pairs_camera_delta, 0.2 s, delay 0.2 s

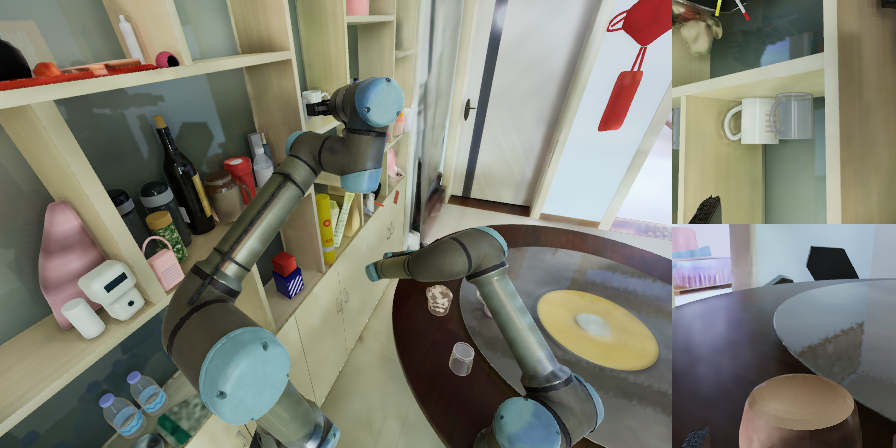R 533 173 1350, 97 4 23, 18 53 -83, 87. L -13 -305 739, -29 -35 89, -95 23 -21, 87. Camera 977, -9 -83 -55

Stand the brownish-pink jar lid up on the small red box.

R: position x=+21 y=+3 z=+5 rotation rx=-0.2 ry=+0.1 rz=-0.1 grip=-1 | L: position x=+0 y=+0 z=+0 grip=+1
